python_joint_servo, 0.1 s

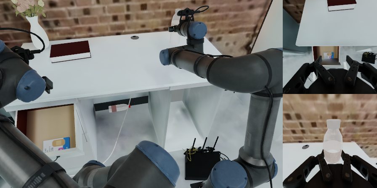R joints -80 -108 -92 -1 80 3, 798 -348 123, 94 -1 -35, -2 -100 0, 59. L joints -45 -53 -111 -86 71 40, 369 361 101, 47 0 -88, 0 -100 0, 87. Camera -272 73 603, 73 -14 -66, -19 -98 0
right.servo_j([-1.399, -1.880, -1.603, -0.019, 1.393, 0.049])
right.gripper.move(0.059)
left.servo_j([-0.794, -0.927, -1.930, -1.493, 1.237, 0.704])
left.gripper.move(0.087)

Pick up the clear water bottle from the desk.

right.servo_j([-1.399, -1.879, -1.601, -0.019, 1.393, 0.050])
right.gripper.move(0.019)
